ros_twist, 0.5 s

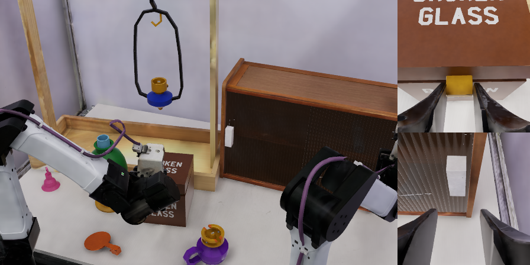R 413 -477 184, 97 -5 -25, -4 -100 1, 42. L 245 68 131, 94 14 -30, 15 -99 0, 24. Camera -545 -301 884, 79 26 -55, 31 -95 0

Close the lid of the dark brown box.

right_twist: {linear: {x: 0.000, y: 0.000, z: 0.000}, angular: {x: 0.00, y: 0.00, z: 0.00}}
right_gripper: {position: 0.042}
left_twist: {linear: {x: 0.000, y: 0.000, z: 0.001}, angular: {x: 0.00, y: 0.00, z: -0.01}}
left_gripper: {position: 0.045}
